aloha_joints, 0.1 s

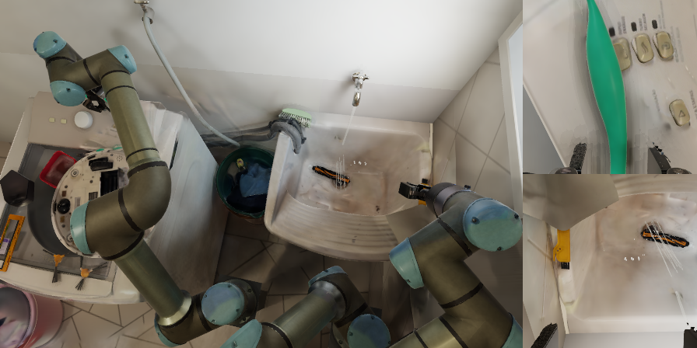R joints 45 -127 111 -96 -70 -41, 378 -272 613, 49 1 -87, 0 100 1, 88. L joints 124 -52 43 -84 -92 -31, 562 741 493, 5 0 -100, -91 41 -4, 46. Camera 72 6 1391, 33 16 -93, 20 -97 -10
[2.168, -0.904, 0.743, -1.460, -1.606, -0.542, 0.52, 0.777, -2.214, 1.932, -1.674, -1.218, -0.708, 1.00]

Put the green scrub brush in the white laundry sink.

[2.168, -0.906, 0.750, -1.466, -1.606, -0.543, 0.53, 0.777, -2.214, 1.932, -1.674, -1.218, -0.708, 1.00]
